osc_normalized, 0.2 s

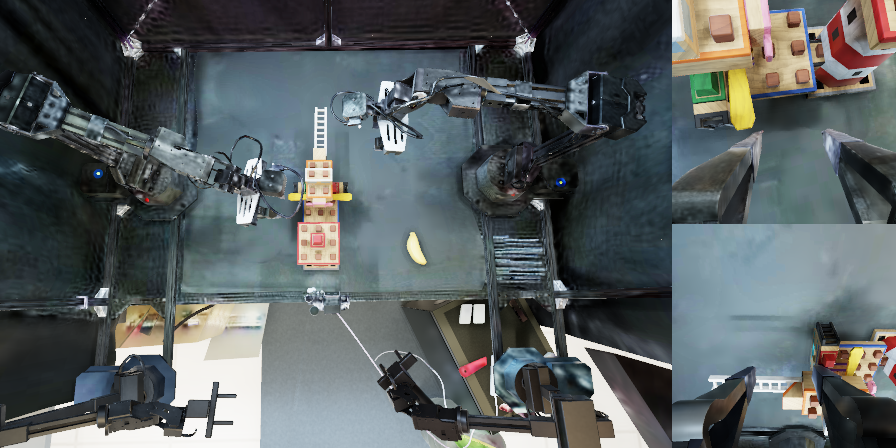R 46 -107 220, 0 26 -96, -100 0 0, 47. L -97 123 152, -15 -57 -81, -99 12 10, 39. Camera -310 -5 1035, 19 -1 -98, -1 -100 1

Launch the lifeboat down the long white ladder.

[0.033, -0.107, -0.039, -0.008, 0.006, -0.008, -0.46, 0.059, 0.017, 0.014, 0.050, -0.048, 0.047, -0.16]
